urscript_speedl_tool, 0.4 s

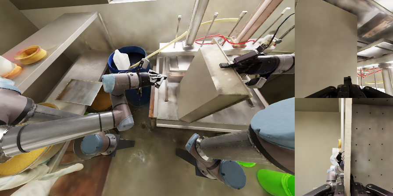R 318 291 303, -100 4 8, 4 100 -1, 11. L 69 373 335, 86 34 37, -39 0 92, 0. Camera 768, -7 88 48, 100 8 0

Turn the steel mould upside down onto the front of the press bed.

speedl(in_tool([0.000, 0.000, 0.000, 0.00, 0.00, 0.00]), a=5) # right
rq_move(255) # right
speedl(in_tool([-0.070, -0.081, 0.159, 0.00, 0.00, 0.00]), a=5) # left
rq_move(255) # left
